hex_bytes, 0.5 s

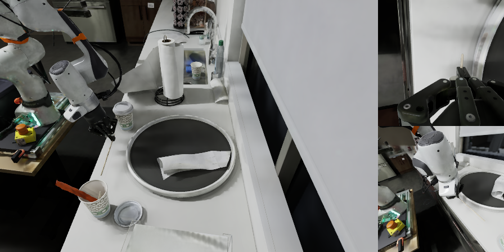R -320 688 743, 31 95 2, 95 -31 0, 3. Camera 755, 0 64 77, 100 0 0

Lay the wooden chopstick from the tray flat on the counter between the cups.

80877D91280580E7EEFFF
